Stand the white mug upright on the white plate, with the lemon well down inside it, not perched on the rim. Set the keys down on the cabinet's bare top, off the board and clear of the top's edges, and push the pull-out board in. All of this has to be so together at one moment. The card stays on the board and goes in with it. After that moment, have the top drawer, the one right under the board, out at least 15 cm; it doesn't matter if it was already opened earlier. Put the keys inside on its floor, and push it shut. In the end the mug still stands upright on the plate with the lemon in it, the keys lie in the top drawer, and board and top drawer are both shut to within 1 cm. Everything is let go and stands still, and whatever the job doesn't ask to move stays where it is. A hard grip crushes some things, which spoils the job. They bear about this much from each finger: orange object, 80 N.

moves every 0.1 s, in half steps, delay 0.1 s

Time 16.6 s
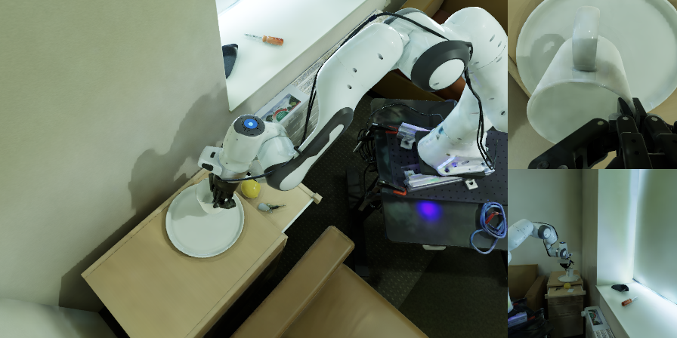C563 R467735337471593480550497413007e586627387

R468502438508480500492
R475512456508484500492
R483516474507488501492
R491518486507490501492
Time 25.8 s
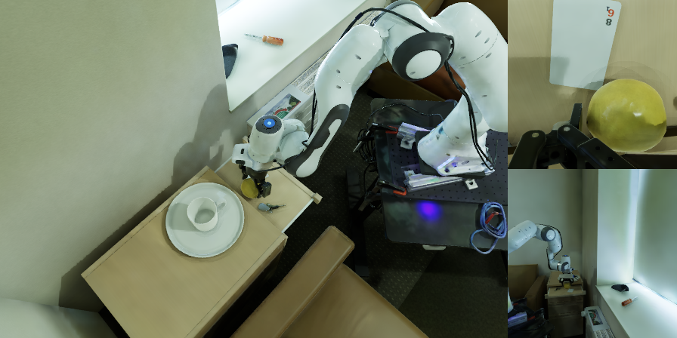C563 R495771369487598488559498420088e585629399

R489512501504502501460
R491510498503502500460
R494506497501502501460
R496502502500502500460
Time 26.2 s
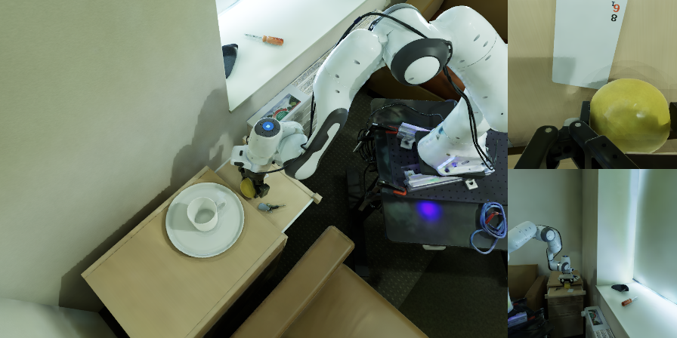C563 R494772368486598490559500419070e584630397

R500502503500500500460
R500502503500500500460
R500502503500500500460
hold
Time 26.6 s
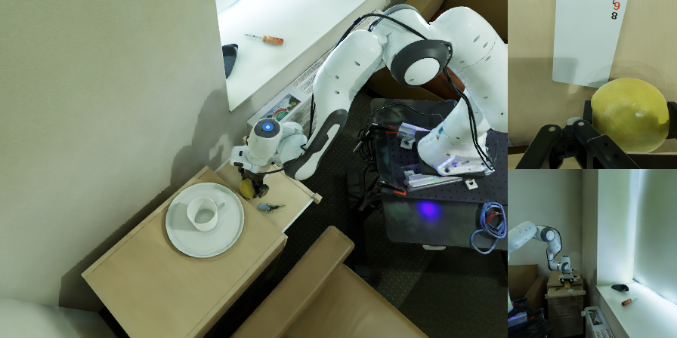C563 R493772368486598490559500419070e584629397

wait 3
R502458504
R503414506
R496374496500504500490
R492342485499506499490
R489330465498508496490
R485332451497510494490
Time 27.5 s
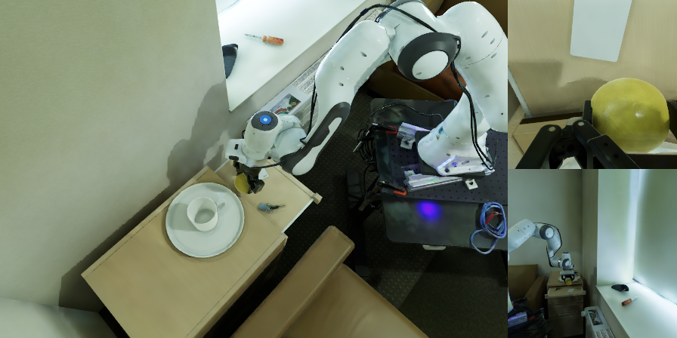C563 R487758368483598491557502418070e587624396

R476344440497512494490
R467358432496514496490
R461386427496514496490
R458410424494514495490
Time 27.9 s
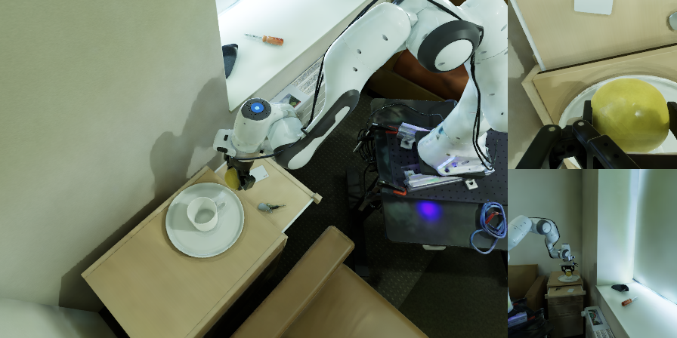C563 R480738361481598492551503414070e591617393

R457430428494512495490
R450452427496512496490
R442470428496510496490
R440484429496510496490
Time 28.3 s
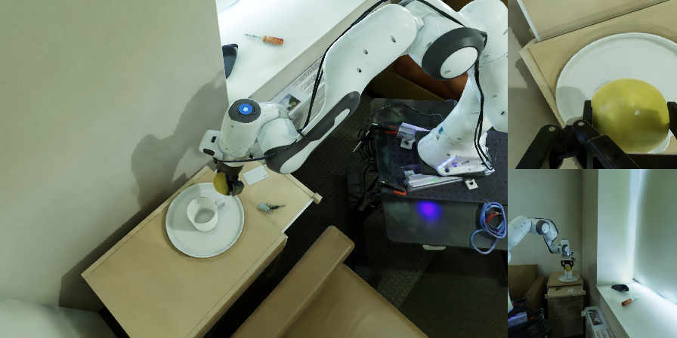C563 R472729352480598493546502411070e590619389

R454490441496506496490
R458494448496506496490
R464492453496506496490
R466488458496504496490
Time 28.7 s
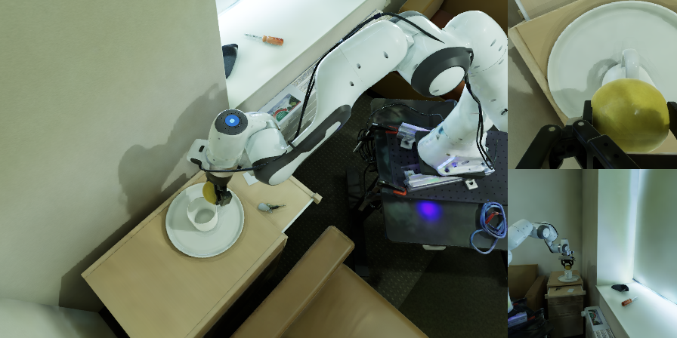C563 R465730346480598493543502410070e586627384

R470486459496504496490
R476486461496504496490
R480486465496502496490
R484486467
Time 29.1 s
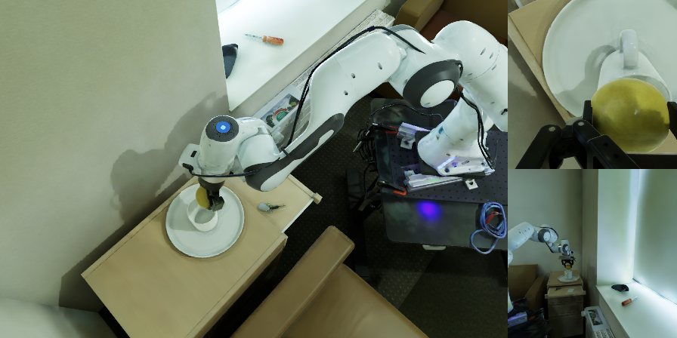C563 R461731342480598493541502409070e584633382

R487484469
R489484471496502496490
R492484471496502496490
R495484473
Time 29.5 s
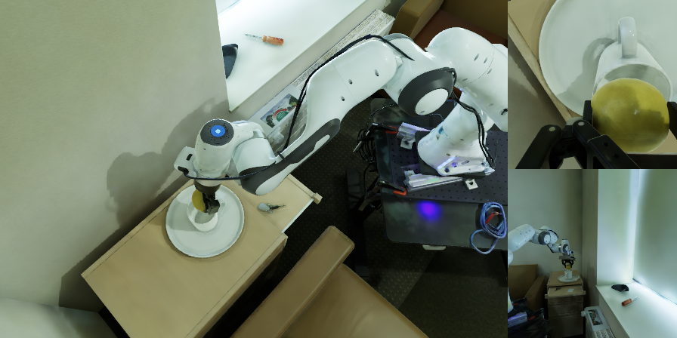C563 R458731341479598493540502408070e583637380

R499484477
R503482481
R505482483
R508482483
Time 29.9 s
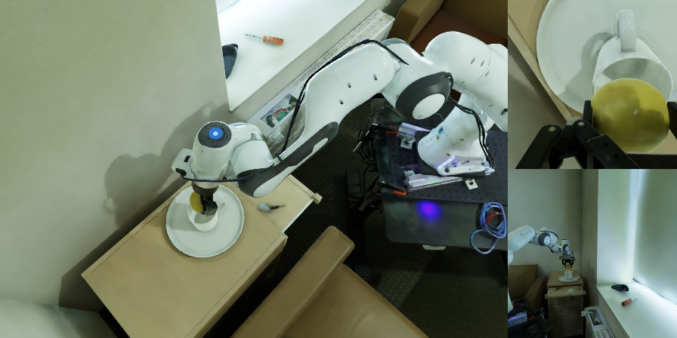C563 R457731340480598493540502408070e582639379

R506482484
R505488488
R504494496
R504498501
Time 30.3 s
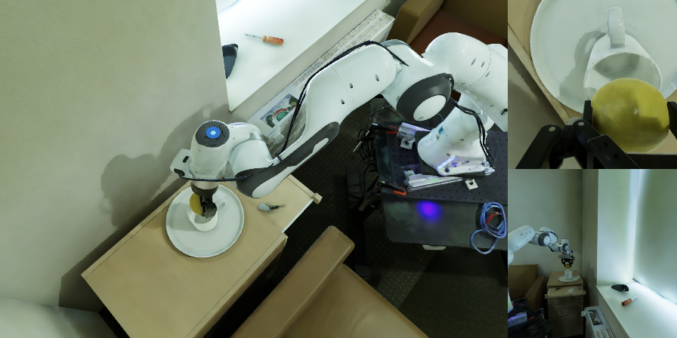C563 R458729337481598491539499408070e582639379

R504500504
R503500503
R503500503
hold
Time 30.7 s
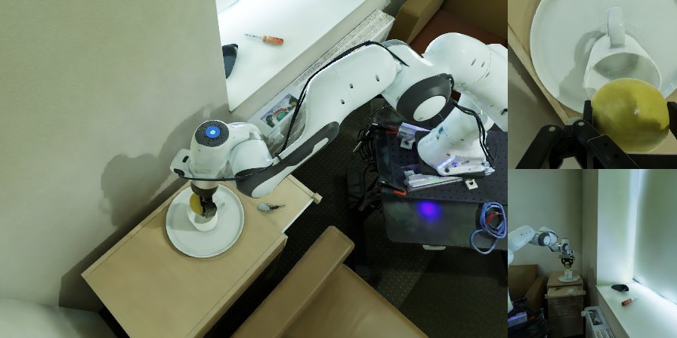C563 R458729337481598491540499408070e582639379

hold
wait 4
R501530499
R498558496
R494562495
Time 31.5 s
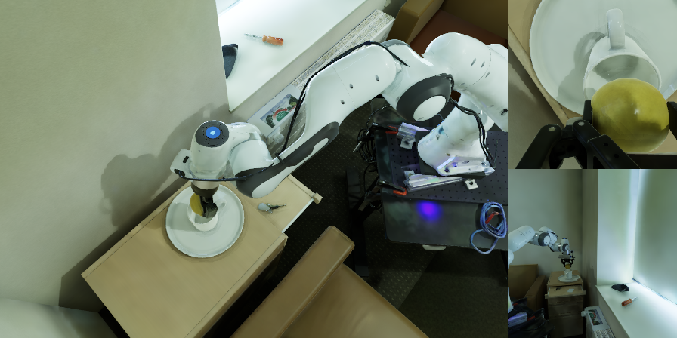C563 R459731338482598492540499408070e582639379

R490558493
R483546492
R480532492500500506490
R477522493499500507490
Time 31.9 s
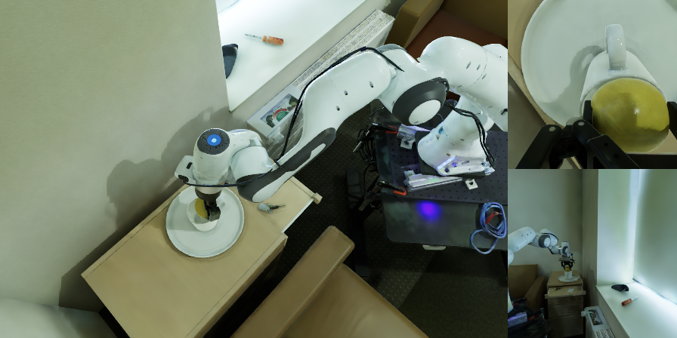C563 R460738338484598492540499408070e581642378

R477514493499500507490
R478510491500500506490
R480510492
R480510492
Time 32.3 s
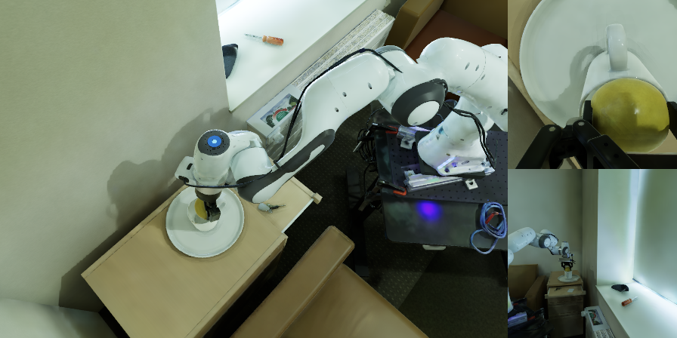C563 R460739338484598491540499408070e581643378

R481510494500500506514
R483508492500500506512
R486506495500500506512
R489502498500500503505
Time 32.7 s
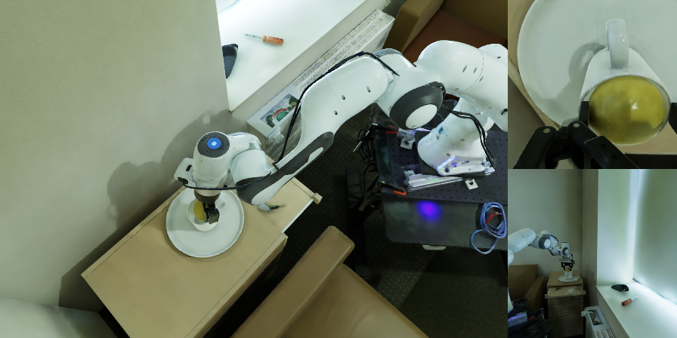C563 R458740337482598491540499408082e581645378

R496502502
hold
R502502504
R503500503
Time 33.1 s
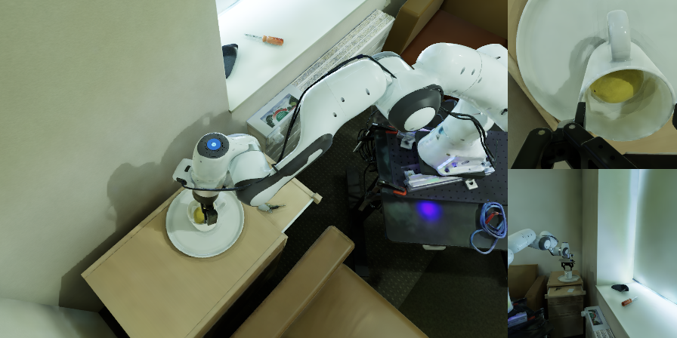C563 R457740337481598491540499408081e581645377

R503500503
R503500503
R503500503
R523468507501502499500
R540438512501504499500
R569442520501506499491
R598456530501510499491
R615476537500512497494
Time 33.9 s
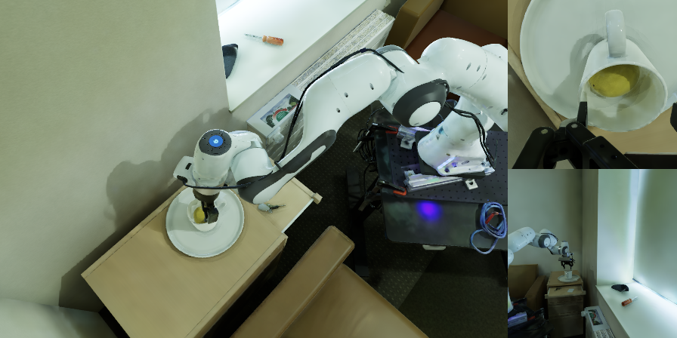C563 R459735337480597491540500408072e583639379

R631496544501514496492
R638506545501514496492
R636508543503514497492
R636512543503514497490
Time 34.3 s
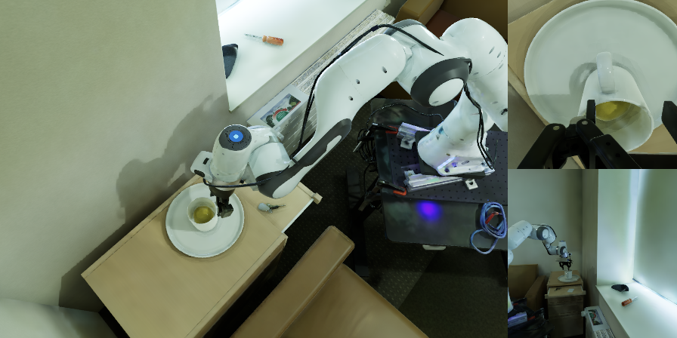C563 R472737340480598492536499407064e587625381

R635514542501514499491
R631514541501514499494
R628518541501514499491
R626520540501514499491
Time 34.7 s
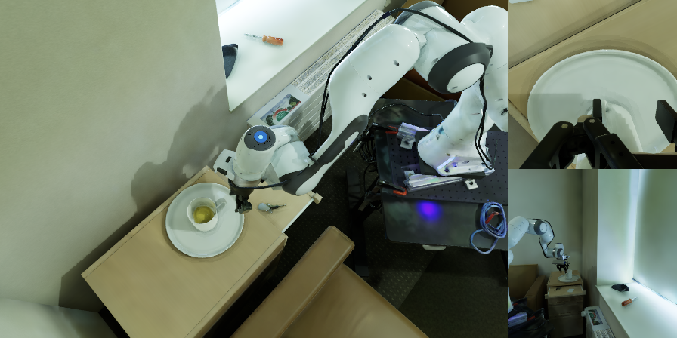C563 R486742344480598493532500405053e592617382

R621520537500514500494
R620522534500514500492
R619522533500514500492
R613520530500514500494
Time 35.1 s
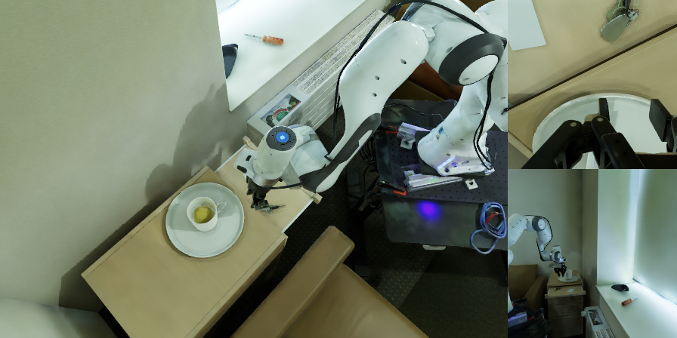C563 R499748349480598494527500404038e595612383

R592508524500512500500
R582502520500510500492
R572498519500510500492
R567498518501510501494
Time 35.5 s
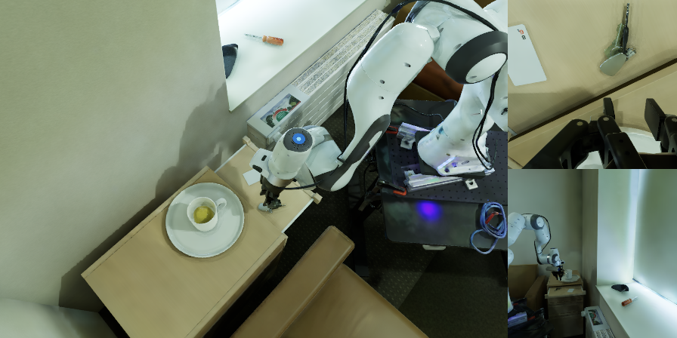C563 R508752351481598495524499403030e597610382

R563498517501510501500
R559496513500508500500
R553492510500508500500
R549490512499508501500
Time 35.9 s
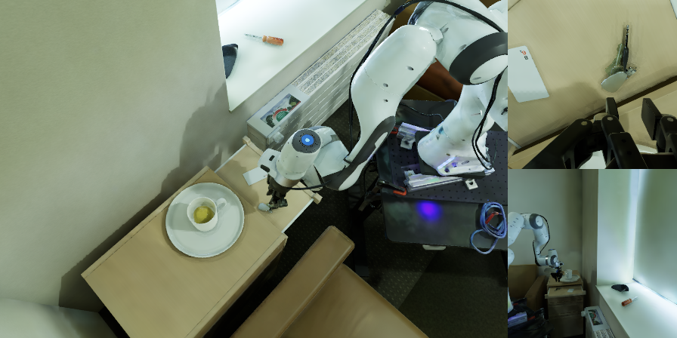C563 R512755352481598495523500403030e598609381

R546490512499508501500
R546490512499508501500
R544490511500508500500
R539488508500506500500
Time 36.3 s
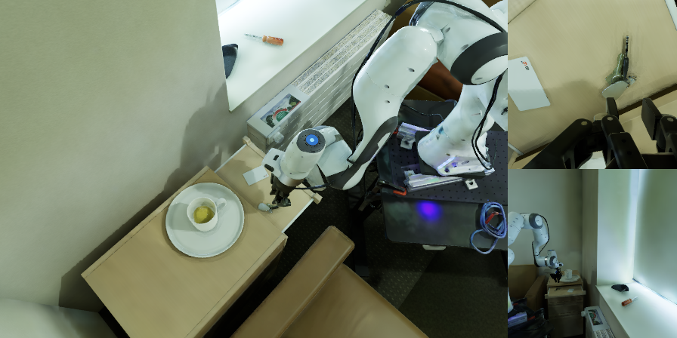C563 R515756354480598496521500402030e598609381

R534484507
R531482504
R530482506
R529482504
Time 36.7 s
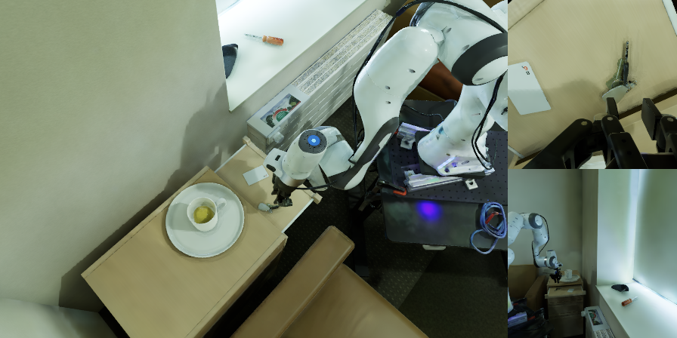C563 R516756354480598496522500402030e599608380

R527482506
R527486506
R523490505
R516496504
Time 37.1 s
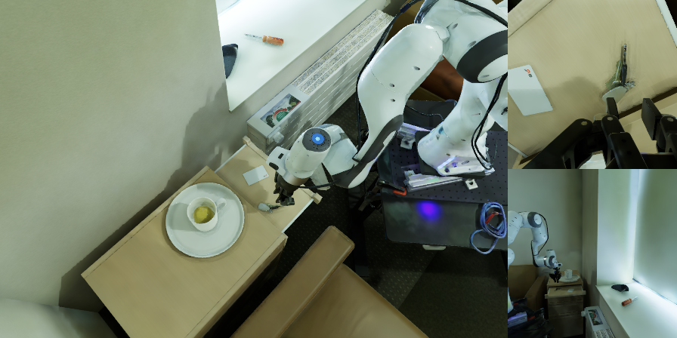C563 R518754354480598496520500402030e601606381

R507500501
hold
R496504499
R496504499
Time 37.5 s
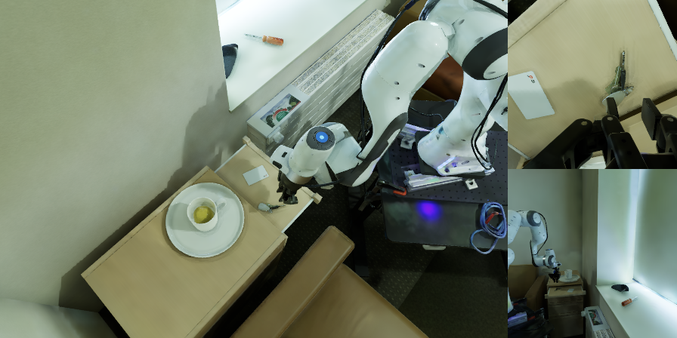C563 R520754354480598496519500402030e601606380

R496504499
R496504499
R496504499
R496504499
R496504499
R496504499
R488534492
R482562487
R481574482
R484582485
R485582489
R486570495
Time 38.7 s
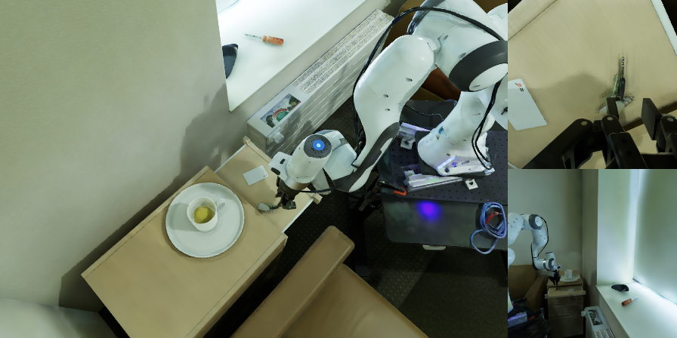C563 R519764353480598496520500402030e596612378

R489560498
R489544498
R491534498
R491526498
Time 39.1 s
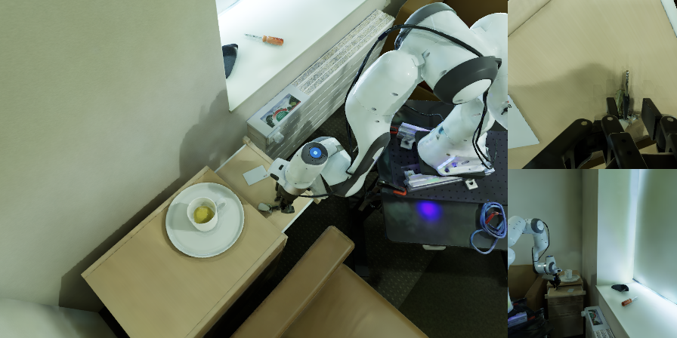C563 R519771353480598496520500402030e593618376

R493522499
R494518497
R496514499
R494512497
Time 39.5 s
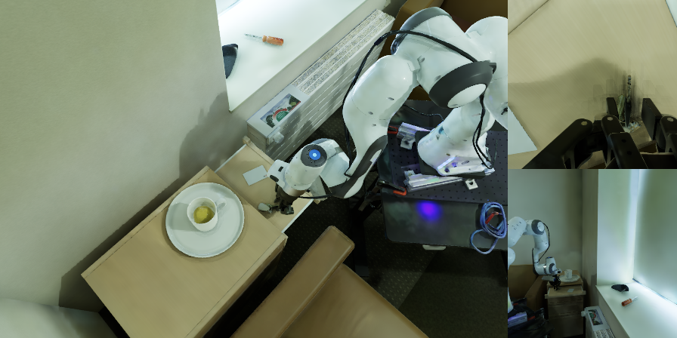C563 R519773353480598496520500402030e592619375

R494508497
R494506497
R494506497
R496506499500500500470
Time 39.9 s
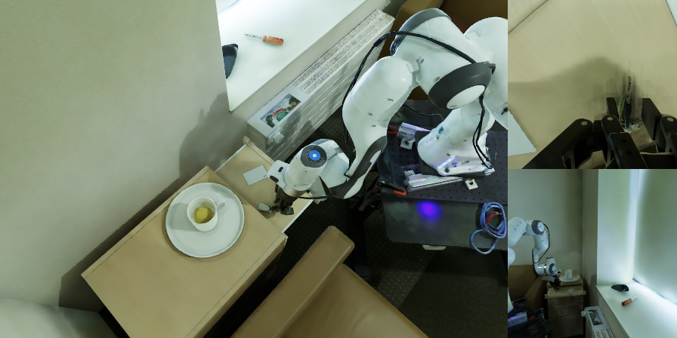C563 R519773353480598496520500402030e591620375

R496506499500500500470
R497506500500500500474
R497504500500500500484
R499502501500500500493
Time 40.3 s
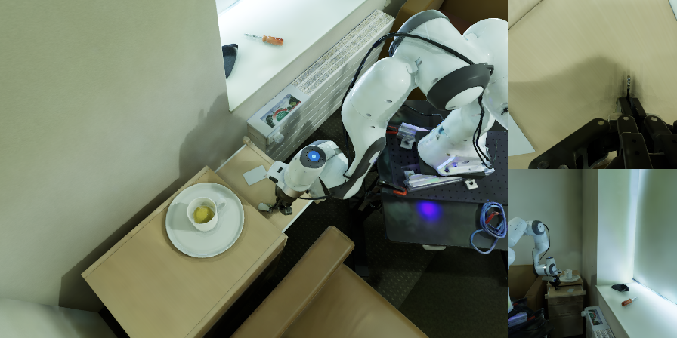C563 R518774352480598496520500402006e591620375

R500502500500500500493
R501502501500500500493
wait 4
R512462511500496500493
R519424520
R513388512500486500494
R509358502499478499493
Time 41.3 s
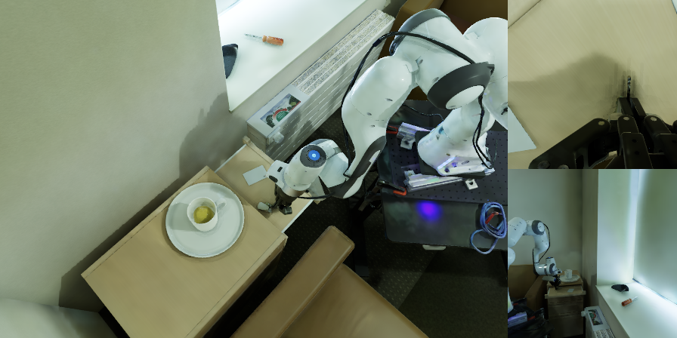C563 R517770353478598496521500402006e593618377

R500376470500474497494
R493408448501474496493
R493444437501476496493
R485470424501476496494
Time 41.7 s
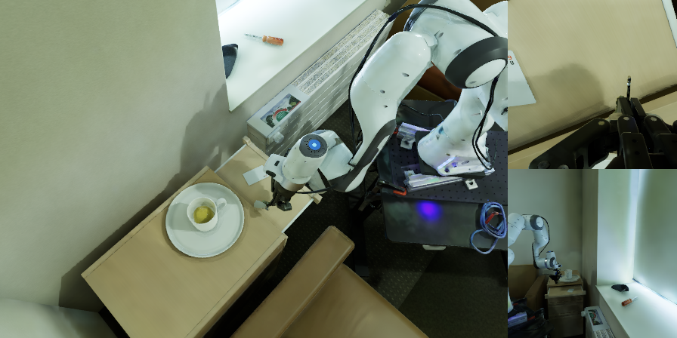C563 R514757347479597493531500405006e597611380

R474482419501476496494
R467488424503476497494
R459494417503476497494
R458496416503478497494
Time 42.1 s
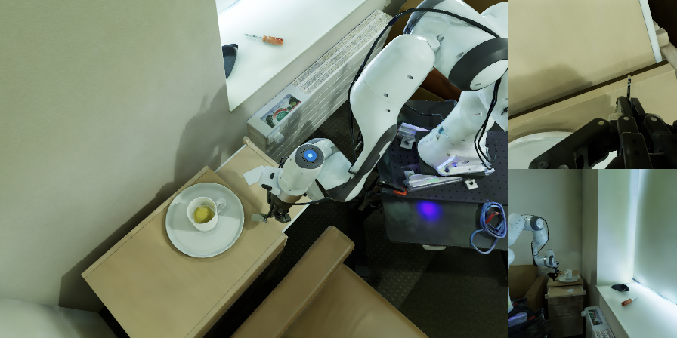C563 R511755336480598491539500408006e596613378

R458496416501478496494
R469496439500484497494
R472508453500486497494
R480518465501486499494
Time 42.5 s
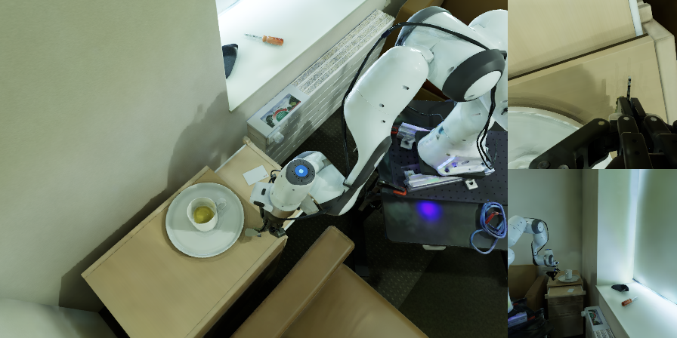C563 R506756326481598490545500411006e593618375

R483522468501488499494
R486522468501488499494
R486516471501490499494
R486510477501490499494
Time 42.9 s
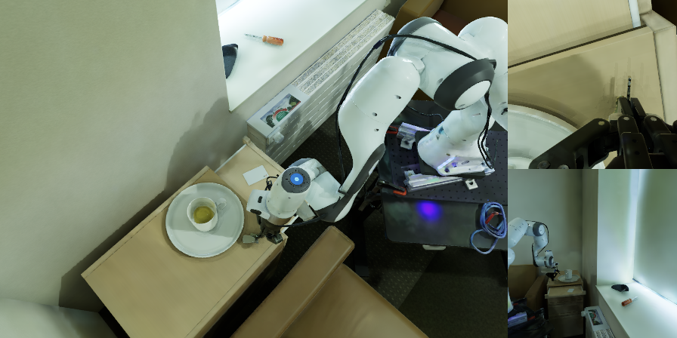C563 R504761322481598489548500412006e591622373

R488502481501490499494
R491502486503492497494
R494502492503492497494
R495504493503494497494
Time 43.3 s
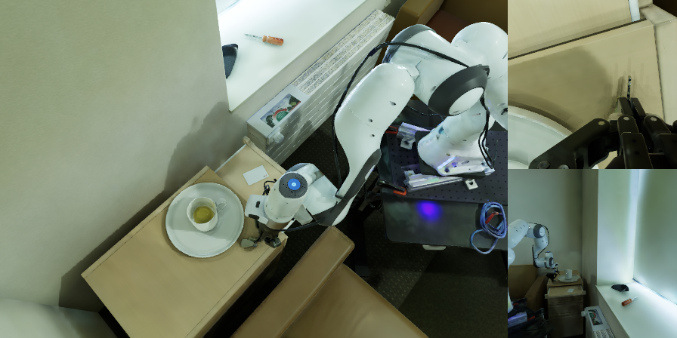C563 R503763320481598489549500413006e589625373

R497502494501494499494
R497498494501494499494
R497494494501494499494
R498494496501494499494
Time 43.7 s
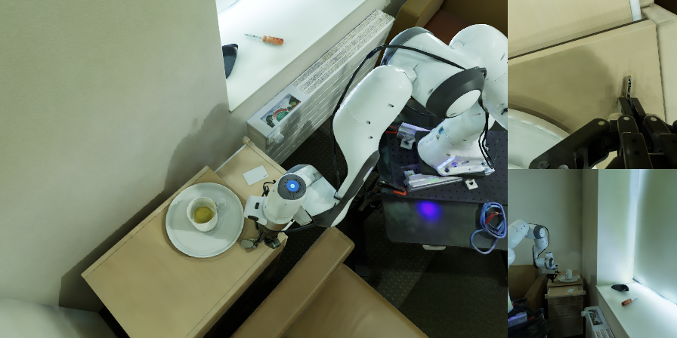C563 R503764320481598489549500413006e589626372

R498494496501494499494
R500494494501494499494
R500494494
R501494496
R501496496
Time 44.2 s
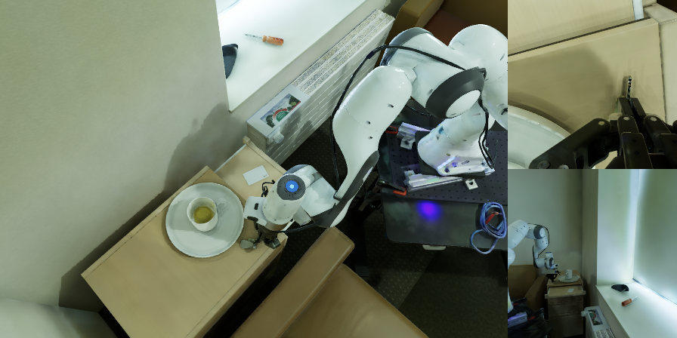C563 R503764320482598490551500414006e589626372

R501496496
R501496499
hold
hold
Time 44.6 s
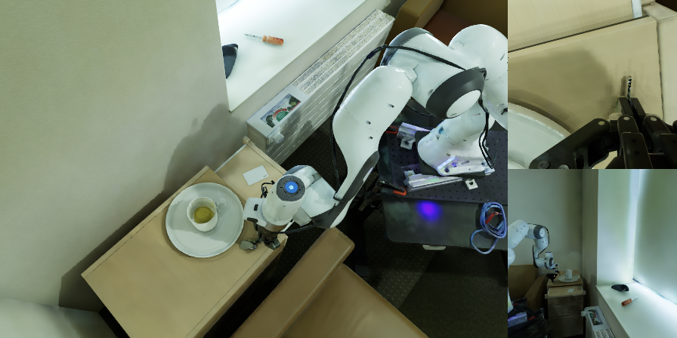C563 R503764319482598490552500415006e589626372

hold
R501496501499502499524
R501494501499502499524
R512462516499502499523
R524432533501502499513
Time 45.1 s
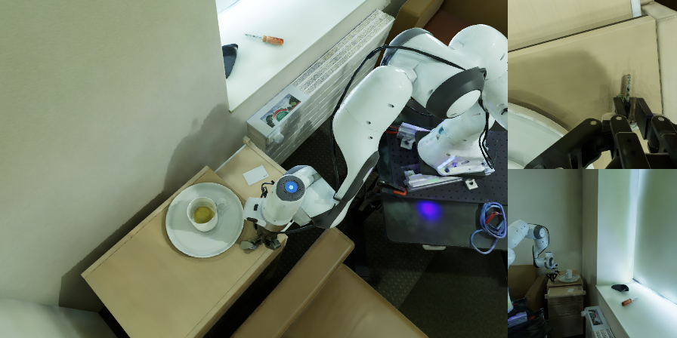C563 R502763319482598489551500414026e589625373

R544436559
R563452579503504497500
R578472590504504496500
R583488593503506497513
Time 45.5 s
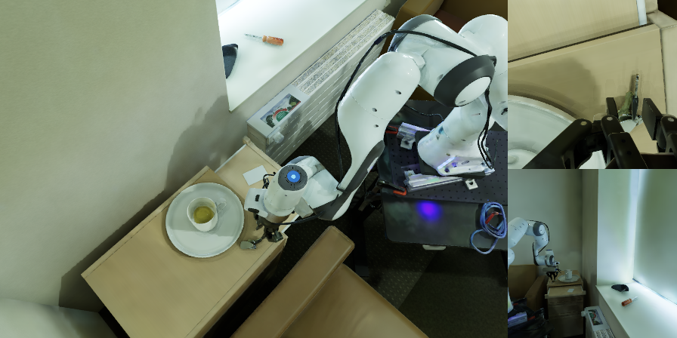C563 R506757327483598491550501413030e592619376

R582494591501506499513
R579496591503506500510
R576494594504506501500
R575492593504506501500
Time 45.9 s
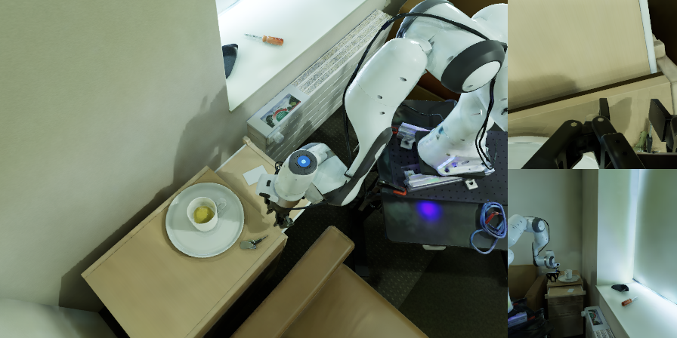C563 R515759339486599493547500412043e595613380

R573492592504506501500
R573492592504506501509
R572494593504506501509
R571494592506506503506
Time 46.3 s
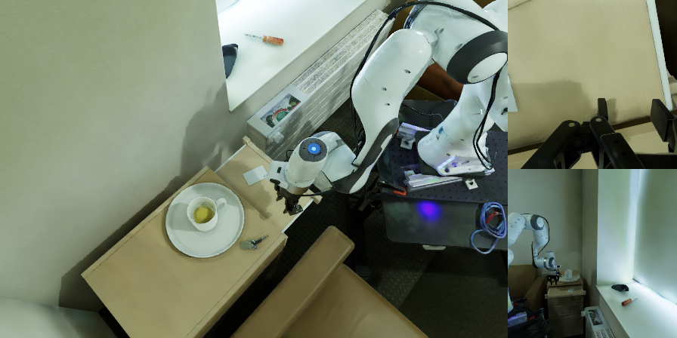C563 R524761351487599495543501410052e597610383

R569496590506506503510
R570496589506508503510
R570496583504508501507
R570496583506510500510
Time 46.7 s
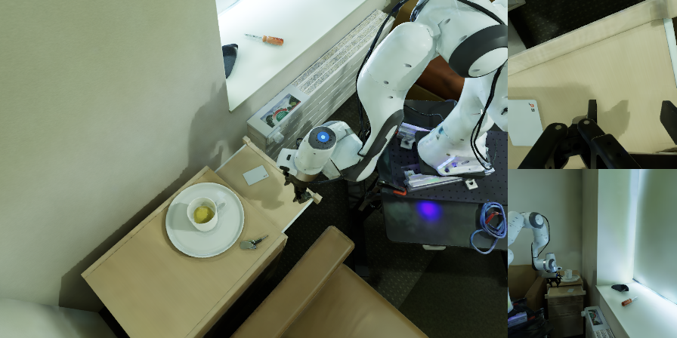C563 R532764365488599499540504409063e599607385

R570494580506510500510
R567494581504510501510
R569494579504510501519
R570496578504510501515
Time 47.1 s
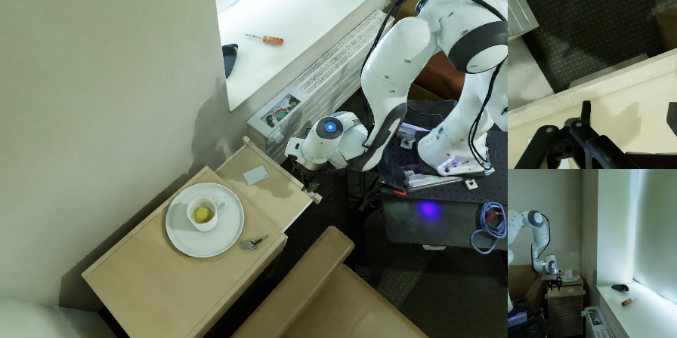C563 R540766377491600503537506407076e600606387

R569496576504510501512
R565510568504510504500
R561524561503508503500
R552528544503508503500
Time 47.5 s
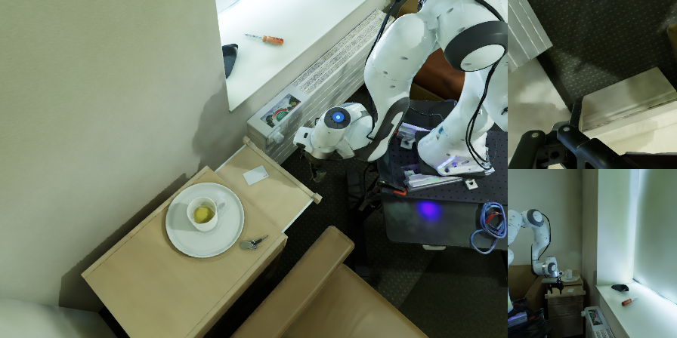C563 R549769389492600506533508406088e600606387

R537554525500506503500
R523574513
R513566504
R486560482
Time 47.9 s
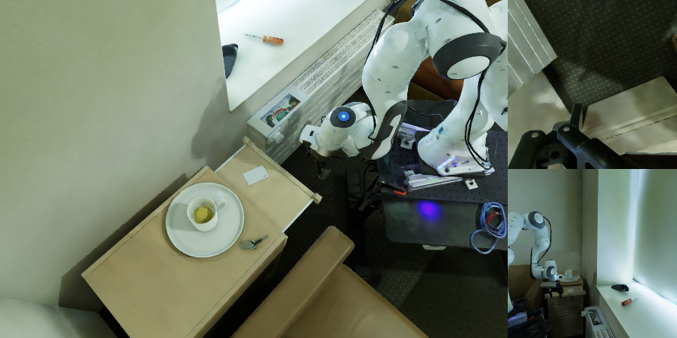C563 R554776393493600506532508406088e596611386

R460548464
R437530442499504510500
R427518428496504513500
R436510433496504513500
